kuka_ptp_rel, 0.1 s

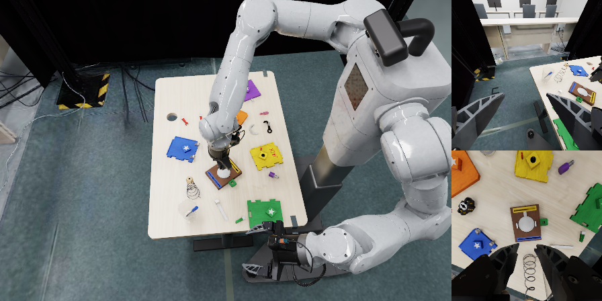R joints 3 -76 -34 -83 -25 -40 44, 419 -25 128, 2 -2 -100, -42 91 -3, 34. L joints 119 -77 -123 -133 -1 49 -46, 354 309 241, 78 -21 -59, -25 -97 1, 79. Camera 428 470 1071, -4 -50 -86, -100 9 0

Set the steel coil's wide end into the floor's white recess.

R: PTP_REL {A1 0.38, A2 -0.99, A3 0.30, A4 0.83, A5 3.78, A6 2.65, A7 2.75}
R: GRIP(33.0)
